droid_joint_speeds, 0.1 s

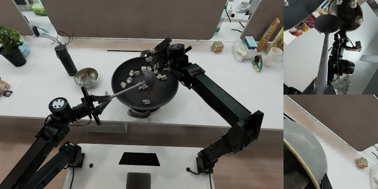R joints 31 85 79 -18 28 -27, 432 -143 306, 93 1 -38, 24 -78 57, 5. L joints -22 26 28 -7 34 -131, 190 130 273, 55 -83 -7, 62 35 70, 15. Camera -178 -34 855, 56 4 -83, 4 -100 -2

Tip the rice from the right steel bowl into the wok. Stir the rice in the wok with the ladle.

[0.00, 0.00, 0.00, 0.00, 0.00, 0.00, 1.00, -0.91, -0.09, -0.08, 0.05, -1.32, -1.02, 1.00]
